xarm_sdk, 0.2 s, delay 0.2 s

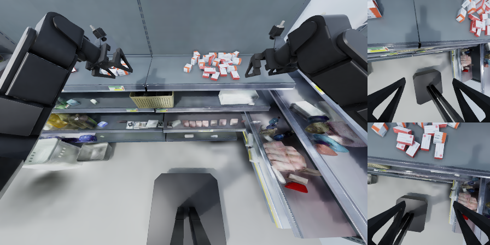R 592 -279 157, 43 7 -90, 14 -99 -1, 99. L 605 279 151, 32 -38 -87, -13 -92 36, 99. Base. Camera 216 24 409, 51 0 -86, 0 -100 0
right.set_servo_cartesian([591.7, -278.8, 157.2, -179.6, -25.5, 7.9])
right.set_gripper_position(842)
left.set_servo_cartesian([605.5, 279.2, 151.1, 157.4, -20.0, 0.1])
left.set_gripper_position(840)
base.move(0.0, 0.0, 0.0)

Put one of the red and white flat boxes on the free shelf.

right.set_servo_cartesian([591.7, -278.8, 157.3, -179.4, -25.5, 7.8])
base.move(18.5, 6.9, 0.0)
